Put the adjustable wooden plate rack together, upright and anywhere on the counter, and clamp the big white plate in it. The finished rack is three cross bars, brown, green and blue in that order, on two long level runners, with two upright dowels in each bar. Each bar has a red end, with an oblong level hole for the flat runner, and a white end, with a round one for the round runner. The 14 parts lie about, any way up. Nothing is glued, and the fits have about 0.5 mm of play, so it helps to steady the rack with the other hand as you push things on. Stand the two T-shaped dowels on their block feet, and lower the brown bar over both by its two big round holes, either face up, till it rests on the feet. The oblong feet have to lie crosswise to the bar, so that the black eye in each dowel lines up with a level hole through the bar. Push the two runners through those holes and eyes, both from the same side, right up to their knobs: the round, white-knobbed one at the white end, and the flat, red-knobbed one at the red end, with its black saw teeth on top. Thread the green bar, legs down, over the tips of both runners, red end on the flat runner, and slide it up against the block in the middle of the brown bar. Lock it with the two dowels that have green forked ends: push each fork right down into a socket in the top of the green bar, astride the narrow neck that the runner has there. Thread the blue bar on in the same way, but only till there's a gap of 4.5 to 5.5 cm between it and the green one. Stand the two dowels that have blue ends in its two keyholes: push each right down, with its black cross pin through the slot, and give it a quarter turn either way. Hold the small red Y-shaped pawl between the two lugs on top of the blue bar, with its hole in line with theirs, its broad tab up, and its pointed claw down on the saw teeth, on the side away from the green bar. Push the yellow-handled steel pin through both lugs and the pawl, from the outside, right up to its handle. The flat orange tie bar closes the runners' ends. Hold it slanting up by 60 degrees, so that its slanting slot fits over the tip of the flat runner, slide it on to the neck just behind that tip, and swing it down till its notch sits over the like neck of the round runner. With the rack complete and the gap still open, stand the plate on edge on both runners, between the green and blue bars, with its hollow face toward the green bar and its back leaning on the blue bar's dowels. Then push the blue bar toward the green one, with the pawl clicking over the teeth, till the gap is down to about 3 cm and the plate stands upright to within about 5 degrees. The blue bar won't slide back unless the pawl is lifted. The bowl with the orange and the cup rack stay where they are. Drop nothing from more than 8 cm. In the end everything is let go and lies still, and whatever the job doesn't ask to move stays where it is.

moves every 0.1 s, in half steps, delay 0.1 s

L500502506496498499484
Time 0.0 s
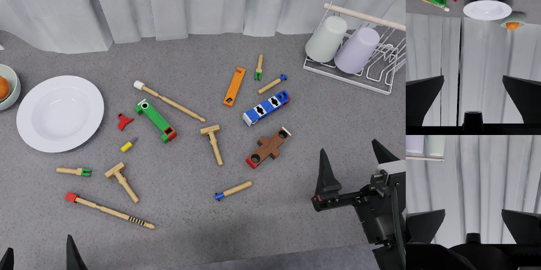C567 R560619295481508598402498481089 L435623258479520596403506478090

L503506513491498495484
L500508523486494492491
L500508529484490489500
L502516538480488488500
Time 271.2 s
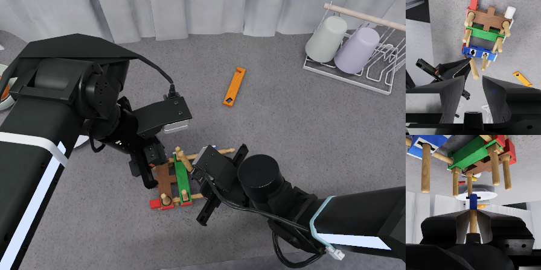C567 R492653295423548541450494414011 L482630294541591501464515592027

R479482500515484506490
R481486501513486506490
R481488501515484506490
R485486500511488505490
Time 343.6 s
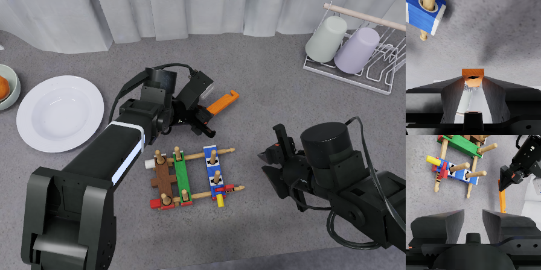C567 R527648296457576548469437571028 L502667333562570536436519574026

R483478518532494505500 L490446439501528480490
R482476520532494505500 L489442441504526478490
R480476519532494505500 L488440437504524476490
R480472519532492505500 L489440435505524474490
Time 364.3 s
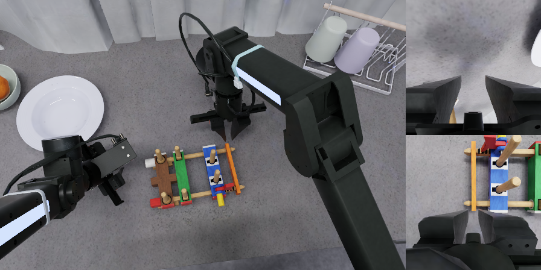C567 R515672319504594466401498483015 L447678307516584552445464575036

L466488532509470534500
L466486534509468534500
L468488535510468532500
L467490530510468532500
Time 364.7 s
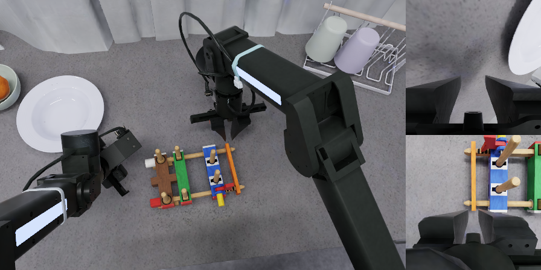C567 R515672319504594466401498483015 L442677312489583555442450564036

L467490530510470532500
L467488530509470534500
L467486530510470532500
L470486525508472529500
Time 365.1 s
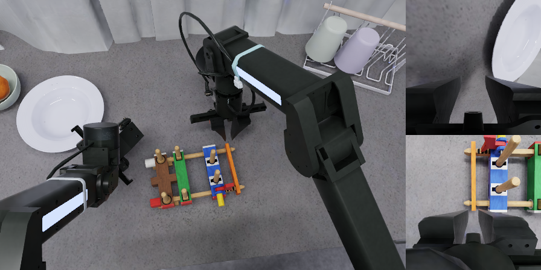C567 R515672319504594466401498483015 L437677317464576554444436553036

L475490516507478521500
L480492513505482518500
L482490514506484516500
L484490514508484517500
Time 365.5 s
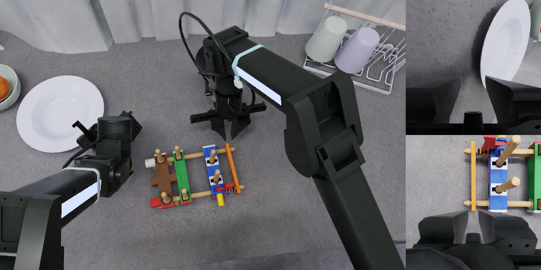C567 R515672319504594466401498483015 L433677320449570551447428546036

L487490511506486514500
L487490511506486514500
L486490513506486514500
L489492509506490510500
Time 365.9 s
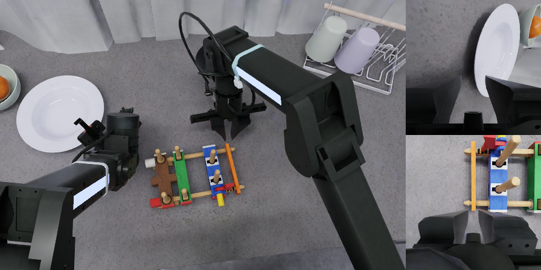C567 R515672319504594466401498483015 L431677322440564548451423541036

L493492504505494505500
L497492503503496503500
L496492505
L498492506
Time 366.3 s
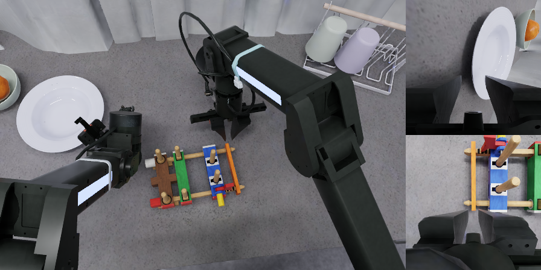C567 R515672319504594466401498483015 L430677322438563547451423541036

L497494503
L497494503
L499496504
hold
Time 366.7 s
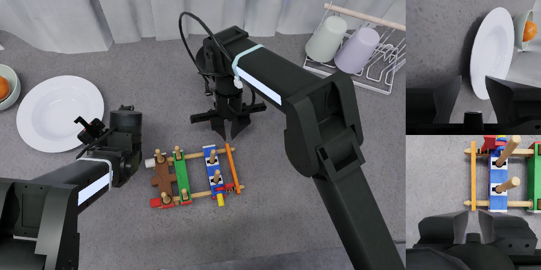C567 R515672319504594466401498483015 L430676322437562547452422539036

hold
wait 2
L495504505
L490510508
L482518512
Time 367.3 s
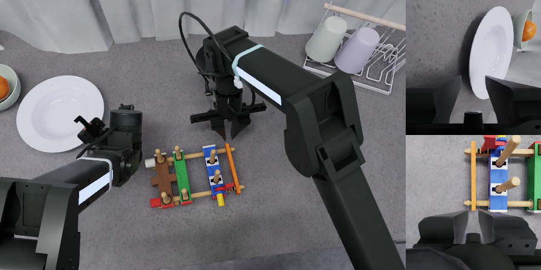C567 R515672319504594466401498483015 L429677323437562547451421538036

L479520515
L486516513
L489512511
L491512510
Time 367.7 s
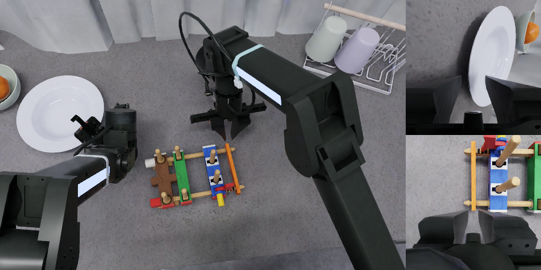C567 R515672319504594466401498483015 L426679325437561547451421538036

L489512509
L489512509
L494508507
L492508506
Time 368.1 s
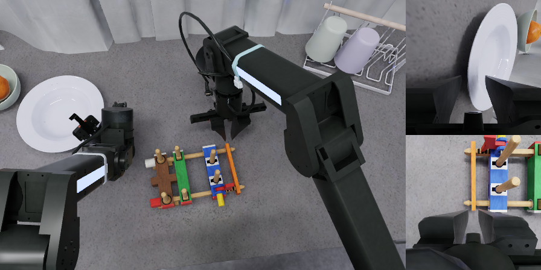C567 R515672319504594466401498483015 L424681327437561547451421538036

L492510506
L492512506
L495508503
L499504504
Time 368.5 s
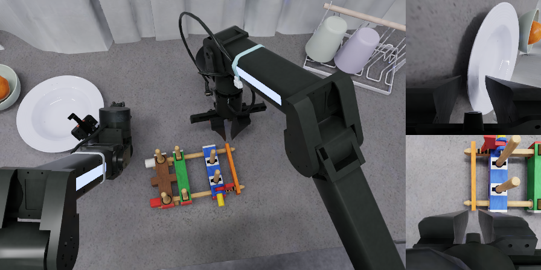C567 R515672319504594466401498483015 L423683327437562547451421538036

L499502502500502500464
L500502500500502500464
L500502500498502499478
L501506496497504497488
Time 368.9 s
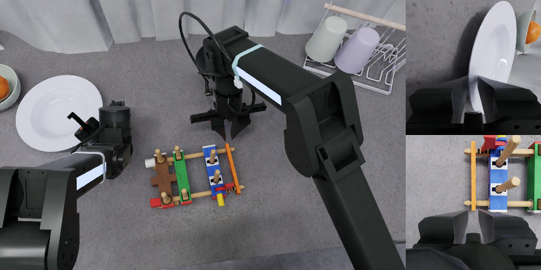C567 R515672319504594466401498483015 L422682328435560548452420536012

L504508495497504497489
L503508497497504497489
L503508497
L503508497
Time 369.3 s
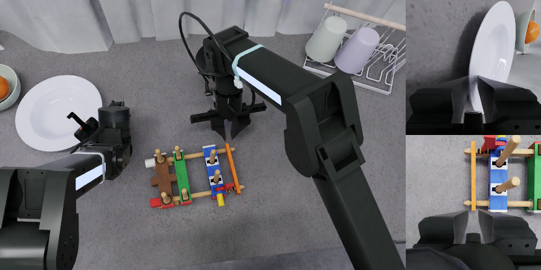C567 R515672319504594466401498483015 L422682328436560548453420536012

L504508499
L504508499
L504506499
L504506499
L504506499
L504506499
L507494498
L510484494
L517466490
L520452487
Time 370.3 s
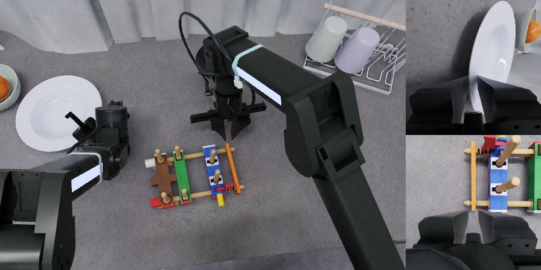C567 R515672319504594466401498483015 L423680327438562548451422539012

L523440486500496500490
L520434487501494498490
L518432486497494495490
L517438484494496492492
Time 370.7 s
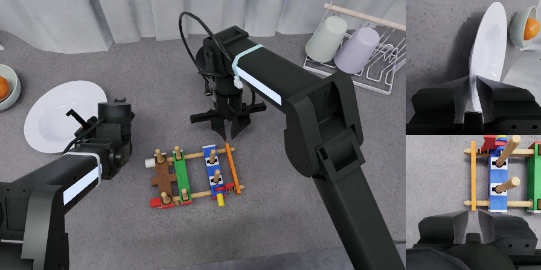C567 R515672319504594466401498483015 L429672323443568546447427543008

L517440484489496487493
L519442484488494484493
L519442483486496484494
L520444479484496483495
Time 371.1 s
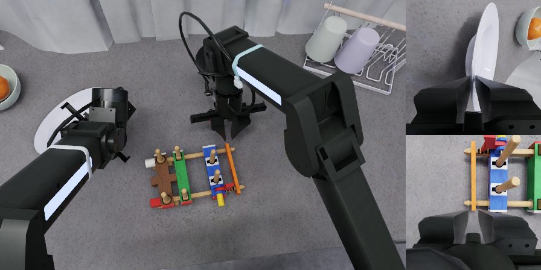C567 R515672319504594466401498483015 L434663320453580538438439550006

L523446477484496481495
L525448476484496481495
L528450474484498481495
L530452473484498481495
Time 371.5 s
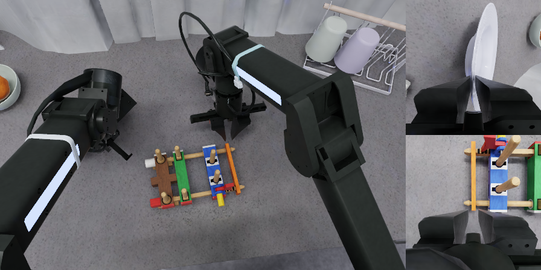C567 R515672319504594466401498483015 L439656315465590527430456556006

L533456472483498481495
L535458472483498481495
L535460470483500481495
L535466470484500481495
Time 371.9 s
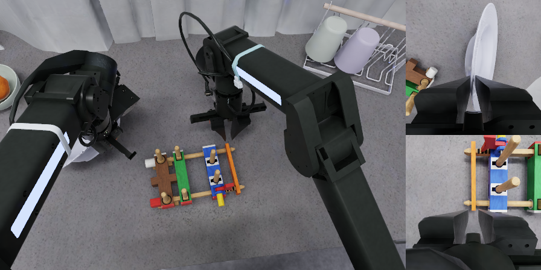C567 R515672319504594466401498483015 L446648310481597516424475560006

L538470469484500481495
L540472469483500481495
L540474469483500481495
L535478472486500484495
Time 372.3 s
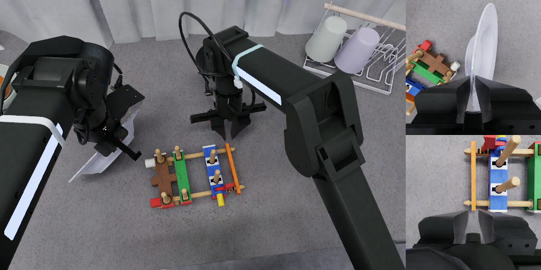C567 R515672319504594466401498483015 L454643304496600505421494561006

L524482480490502491495
L521478485491502493495
L518472486491502493495
L511466491
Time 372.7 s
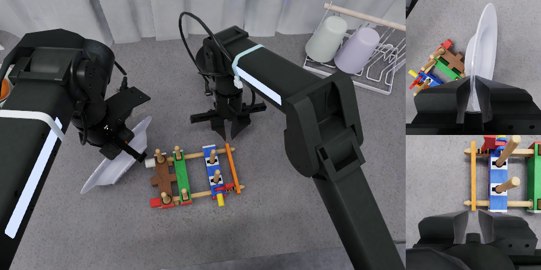C567 R515672319504594466401498483015 L459640300507600496421508561005

L501466498
L493476504504502509500
L487484511508502510500
L486488513508502510500
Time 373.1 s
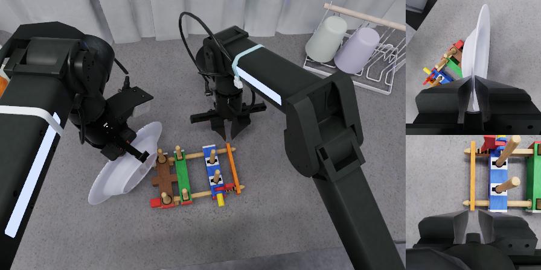C567 R515672319504594466401498483015 L461637298510599492421512560004

L488488513508502510497
L488488513508502510497
L488488513509502511497
L487492511508502510497
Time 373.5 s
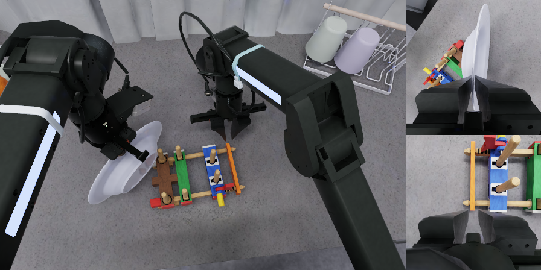C567 R515672319504594466401498483015 L461637298509599492421511561004

L489492509506500508497
L492494506505500505497
L495496505
L497498503
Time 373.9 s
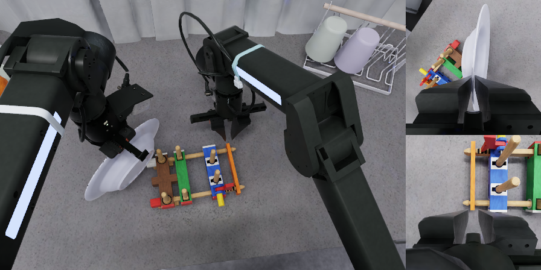C567 R515672319504594466401498483015 L460636299505600495421507561004

hold
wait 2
R519494507 L506480502502494499497
R538488513 L513462504504490499497
R561482521502500501500 L524442503509484498497
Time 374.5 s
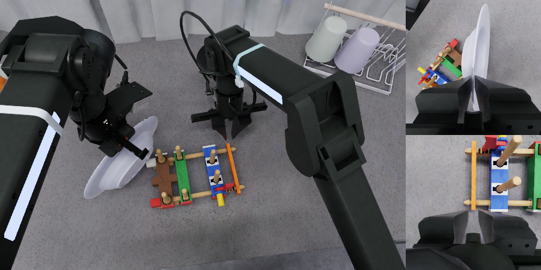C567 R517671320503594466401498484015 L460633300505600497420506559004

R570478524504498501500 L531436500509480496497
R559482520 L528446497507482496497
R557484520504496501500 L530450498507480496497
R561484519504496501500 L534448499510476494497
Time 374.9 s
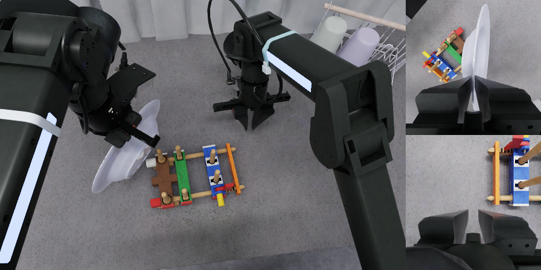C567 R529667324503595467401497484015 L466623301507600504414504550004

R568480523506496502500 L539444500512474493497
R572478526506496502500 L546444500512472493497
R570478524504496501500 L550448499511470491497
R557482518 L540460499508474492497
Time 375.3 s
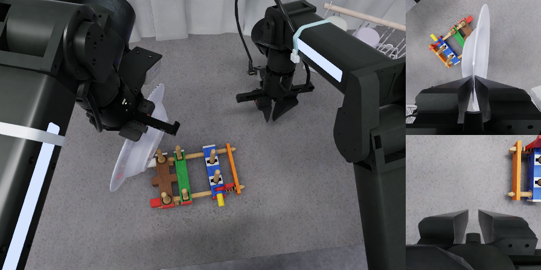C567 R542663328501595470401497484015 L474612301509599513407504536004

R548484513502496501500 L547464494508470492497
R542484512 L558466493508464492497
R529490506 L547476496508474494497
R516496502 L549486497508472492497
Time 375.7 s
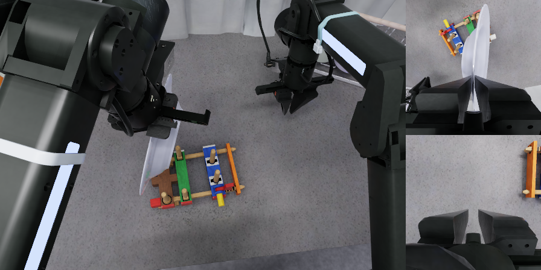C567 R551660331501596471401496484015 L484606299511598518402508521004

L548494499508468492497
L545496502508472494497
L541502503508476494497
L530508504507478496497
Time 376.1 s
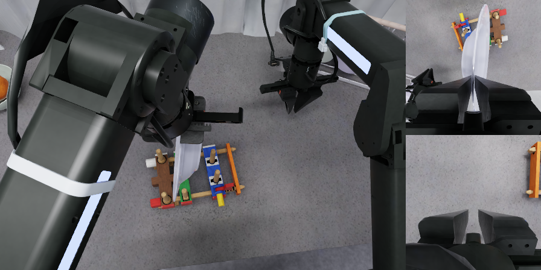C567 R551660331501596471402496483015 L492606297512597522401511505004

L528510506507480498497
L525506507507484496497
L514502508507488498497
L510502509506490500497
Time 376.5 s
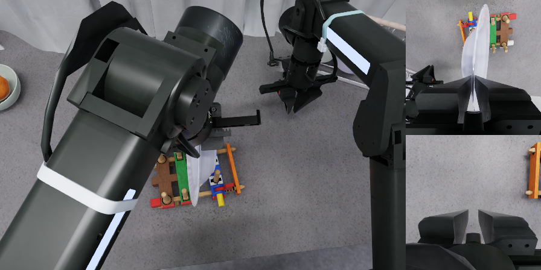C567 R551660331502596471402496482015 L497608296511596524401513496004

L508504508506492500497
L510508507506492500497
L513506506506492500497
L512506508506492500497
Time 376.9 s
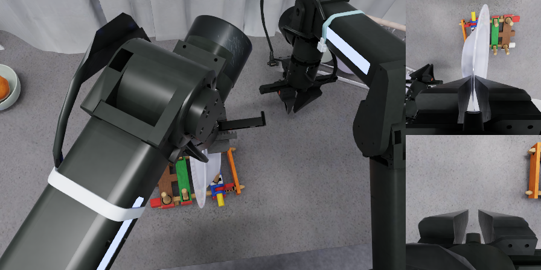C567 R551660331502596471402496482015 L499610295510596525401513492004

L508504508506494500497
L501500511506496500497
L499496512506496502497
L497496512506498502497
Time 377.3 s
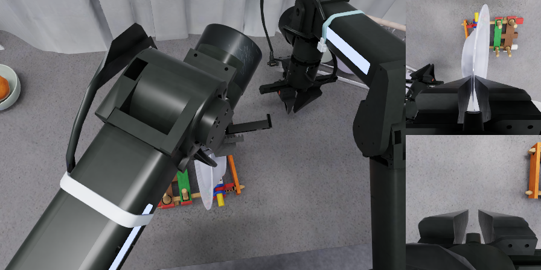C567 R551660331502596471402496482015 L500610295511596526401514490004

L497496510506498502497
L497498510
L498498508
L499498504
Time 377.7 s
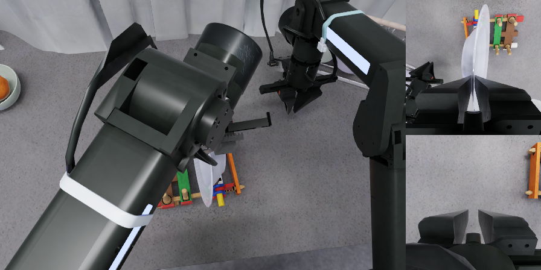C567 R551660331502596471402496482015 L500610296510596528401513489004

hold
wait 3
L502506501499500502497
L502510501499498504497
L501522502
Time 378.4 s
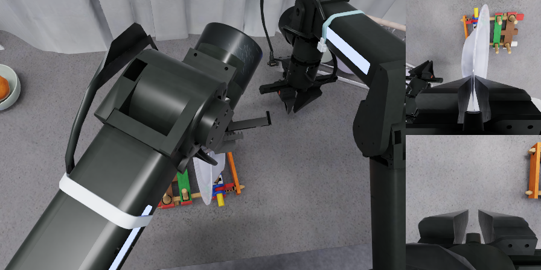C567 R551660331502596471402496482015 L500610296509595529401513489004

L501532502498498506497
L501538502
L499540504
L499542502
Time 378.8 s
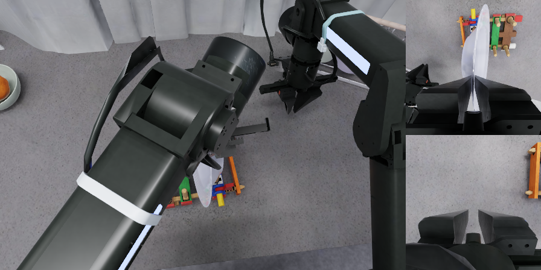C567 R551660331502596471402496482015 L500618296506596527401509488004

L499538504
L500536506
L501532504
L499524504
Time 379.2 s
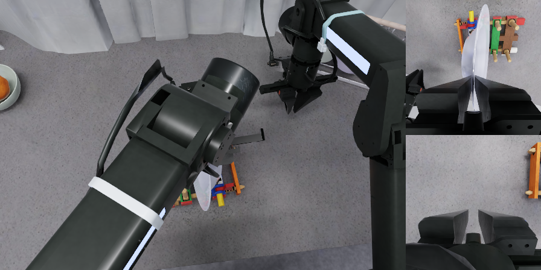C567 R551660331502596471402496482015 L500625296506596527401510488004

L499518504
L499516504
L499516502
L499514502
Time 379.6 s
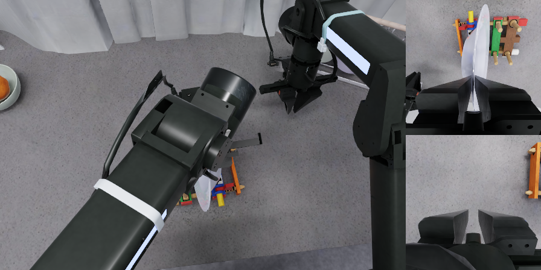C567 R551660331502596471402496482015 L499629296506596528401510488004

L499512502
L499514502
L498512501
L498506501
